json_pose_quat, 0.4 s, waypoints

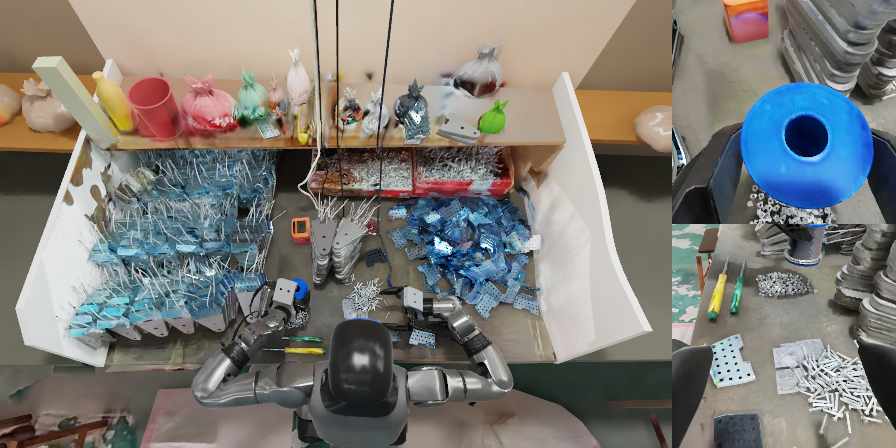R 202 -64 117, 3 95 -31, 100 -4 -1, 81. L 251 167 100, 79 -25 -56, -27 -96 5, 61. Camera -107 45 1157, 47 2 -88, 4 -100 0
{"right": {"position": [0.202, -0.064, 0.117], "rotation": [0.409, -0.586, -0.559, -0.420], "gripper": 0.081}, "left": {"position": [0.251, 0.167, 0.100], "rotation": [0.084, 0.875, -0.108, 0.464], "gripper": 0.061}}

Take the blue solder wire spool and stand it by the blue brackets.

{"right": {"gripper": 0.082}, "left": {"position": [0.214, 0.109, 0.096], "rotation": [0.229, 0.813, -0.281, 0.456], "gripper": 0.020}}
